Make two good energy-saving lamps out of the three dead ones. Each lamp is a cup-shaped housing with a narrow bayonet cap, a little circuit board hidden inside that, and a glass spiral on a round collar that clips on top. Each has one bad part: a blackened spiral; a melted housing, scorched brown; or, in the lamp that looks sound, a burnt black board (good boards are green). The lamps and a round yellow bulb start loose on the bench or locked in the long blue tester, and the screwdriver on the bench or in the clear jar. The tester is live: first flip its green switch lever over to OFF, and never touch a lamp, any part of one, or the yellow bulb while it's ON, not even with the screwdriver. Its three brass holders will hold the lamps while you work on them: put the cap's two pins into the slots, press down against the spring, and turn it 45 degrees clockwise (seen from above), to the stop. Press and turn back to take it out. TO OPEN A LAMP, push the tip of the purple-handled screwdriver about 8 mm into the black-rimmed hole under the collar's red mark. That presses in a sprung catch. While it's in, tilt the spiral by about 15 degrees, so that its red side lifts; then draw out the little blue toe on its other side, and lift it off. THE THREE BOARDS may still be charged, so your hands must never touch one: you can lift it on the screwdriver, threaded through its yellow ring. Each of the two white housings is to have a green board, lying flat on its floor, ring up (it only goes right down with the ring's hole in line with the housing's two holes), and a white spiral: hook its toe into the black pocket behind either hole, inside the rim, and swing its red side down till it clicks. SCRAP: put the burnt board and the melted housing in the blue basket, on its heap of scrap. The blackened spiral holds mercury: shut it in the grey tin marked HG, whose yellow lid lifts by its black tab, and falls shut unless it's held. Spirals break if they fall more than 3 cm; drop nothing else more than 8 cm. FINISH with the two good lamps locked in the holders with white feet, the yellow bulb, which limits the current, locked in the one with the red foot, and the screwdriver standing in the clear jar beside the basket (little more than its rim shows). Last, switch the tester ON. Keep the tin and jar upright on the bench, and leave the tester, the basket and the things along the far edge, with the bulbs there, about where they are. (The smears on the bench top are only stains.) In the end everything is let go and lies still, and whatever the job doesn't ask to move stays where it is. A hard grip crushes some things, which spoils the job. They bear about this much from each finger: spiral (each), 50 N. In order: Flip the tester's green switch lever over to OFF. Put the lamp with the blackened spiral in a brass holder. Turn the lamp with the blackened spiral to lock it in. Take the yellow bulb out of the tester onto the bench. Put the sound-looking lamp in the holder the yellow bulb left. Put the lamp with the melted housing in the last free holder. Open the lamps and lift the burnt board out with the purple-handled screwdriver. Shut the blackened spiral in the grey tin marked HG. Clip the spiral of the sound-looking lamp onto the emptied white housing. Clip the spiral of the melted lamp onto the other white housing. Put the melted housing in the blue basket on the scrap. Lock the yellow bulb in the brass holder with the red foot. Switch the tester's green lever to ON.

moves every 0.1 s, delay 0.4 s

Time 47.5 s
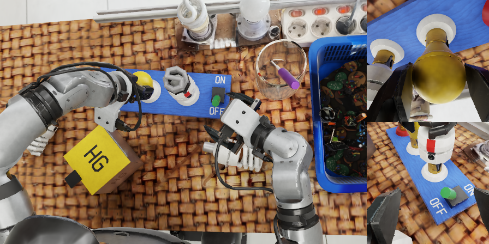C576 R480690285425545549556501583073e517675217 L441694301516595527412501548052e408624262

L497506495497475501490
L498506495498484501490
L498506495498492501490
L498502496498499501490
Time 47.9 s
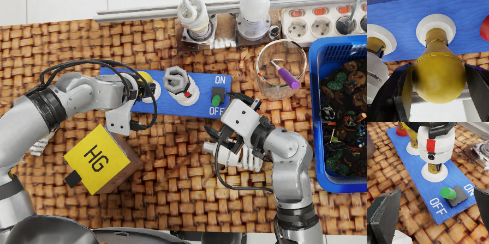C576 R480690285425545549556501583073e517675217 L441694301507595531403499524052e408624262

L498499498498500500490
L498498498
L499494500499501500490
L500491501501501500490
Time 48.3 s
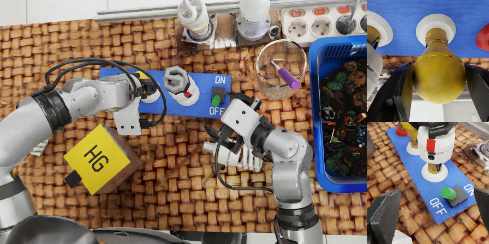C576 R480690285425545549556501583073e517675217 L441694301501595532400499504052e409625263

L500491502
L499492501500501499490
L500489501500502499490
L500486501
